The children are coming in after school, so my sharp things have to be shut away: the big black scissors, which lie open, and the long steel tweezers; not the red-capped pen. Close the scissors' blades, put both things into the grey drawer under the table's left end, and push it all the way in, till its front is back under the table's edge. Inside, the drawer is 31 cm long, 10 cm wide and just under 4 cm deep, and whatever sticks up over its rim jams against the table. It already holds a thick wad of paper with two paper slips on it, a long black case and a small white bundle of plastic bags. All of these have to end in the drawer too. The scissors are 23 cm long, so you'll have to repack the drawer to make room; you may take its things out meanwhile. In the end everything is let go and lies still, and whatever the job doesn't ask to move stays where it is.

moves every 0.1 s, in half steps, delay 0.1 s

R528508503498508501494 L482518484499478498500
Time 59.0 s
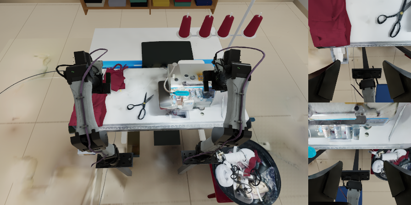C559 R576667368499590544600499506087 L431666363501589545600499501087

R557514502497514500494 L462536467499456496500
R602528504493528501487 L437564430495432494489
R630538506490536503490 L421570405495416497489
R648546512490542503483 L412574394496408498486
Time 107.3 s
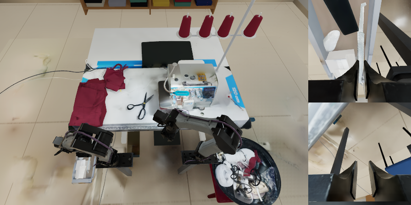C559 R520731323507600507579499439024 L404745301507598517600492505009

L499494511506500501492
L498494507
L498494504
L497494503
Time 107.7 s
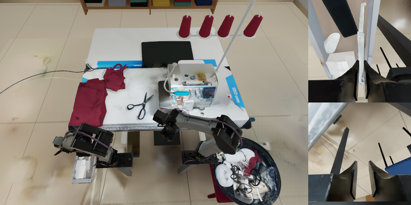C559 R520731323507600507579499439024 L404745302507598519600492504009

L498494501
L497494500
L499496498
L500496500
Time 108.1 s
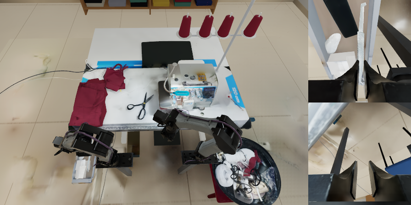C559 R520731323507600507579499439024 L404745303506598520600493504009

hold
L496514501500502497492
L491530502502504496492
L494544502502506493492
L491552502502506493492
L491550502
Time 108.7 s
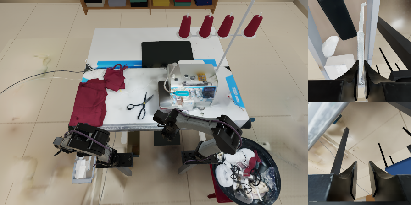C559 R520731323507600507579499439024 L404749303511597520599488503009

L494548502
L498546501
L507546499502500499492
L513544497501500494492
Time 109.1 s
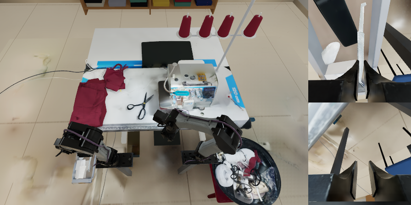C559 R520731323507600507579499439024 L403753303511597520599488502009

L517542496501500494492
L515532496499500496514
L515522496500502497508
L523514494498502491506
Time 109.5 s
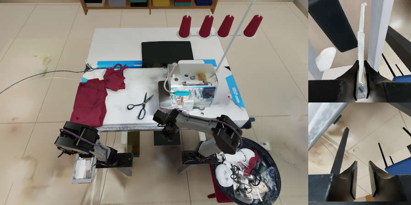C559 R520731323507600507579499439024 L404757303513597520599487502019

L538510489497502484500
L536484491497500484500
L534456490497500484500
L528428493497498487500
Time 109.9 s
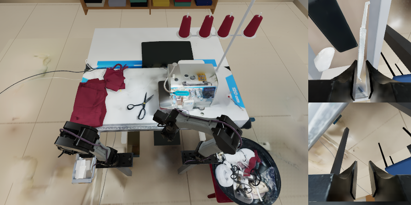C559 R520731323507600507579499439024 L405756303515597520599485502017

L521408493497496487500
L527398501497494487500
L535392508496492483500
L533388530497486490500
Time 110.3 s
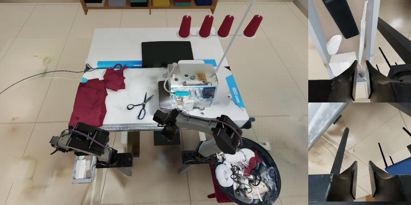C559 R520731323507600507579499439024 L403742304512597520599488502016

L527386551498484494500
L539410585500486500505
L549432610500490503505
L568458628500494503508
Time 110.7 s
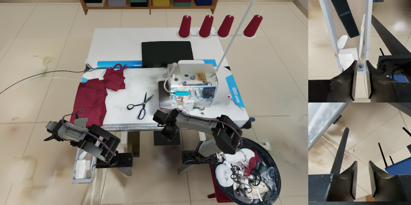C559 R520731323507600507579499439024 L403724315506597522600493501019

L566468633499492506505
L569478630500492510507
L567486631502492514500
L576498629502496512512
